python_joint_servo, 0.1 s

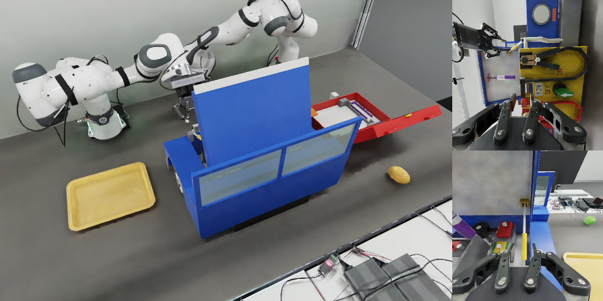R joints -43 76 108 -141 -116 81 96, 475 -193 306, 75 0 -66, 1 -100 0, 42. L joints -46 49 -50 -119 111 60 -58, 261 -10 198, 100 1 1, 1 0 -100, 36. Camera 1335 -459 1077, -64 29 -71, 41 91 0
right.servo_j([-0.748, 1.334, 1.877, -2.462, -2.021, 1.409, 1.679])
right.gripper.move(0.042)
left.servo_j([-0.806, 0.857, -0.871, -2.074, 1.946, 1.052, -1.004])
left.gripper.move(0.036)

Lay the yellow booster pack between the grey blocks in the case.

left.servo_j([-0.778, 0.838, -0.837, -2.078, 1.983, 1.096, -0.996])
left.gripper.move(0.035)
